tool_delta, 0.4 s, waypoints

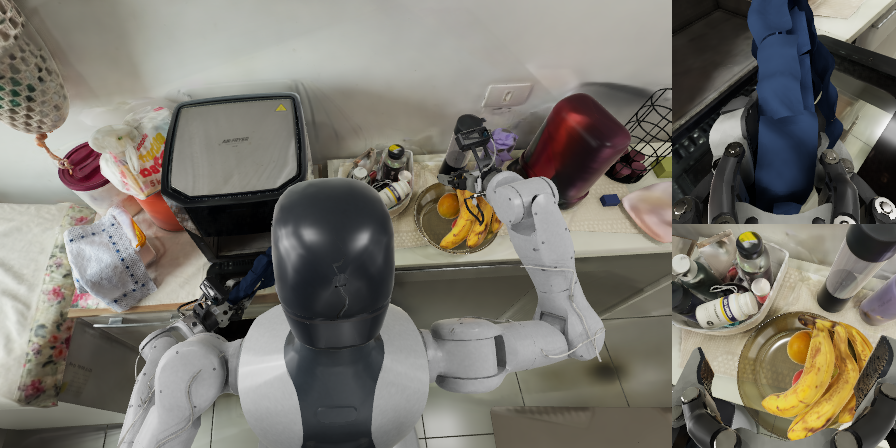R 301 816 618, -25 60 76, 95 -1 32, 121. L -244 1002 377, 65 20 73, 72 11 -68, 32. Camera 1106, -1 87 49, 100 1 0

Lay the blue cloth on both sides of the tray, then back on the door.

L482512477487489505468
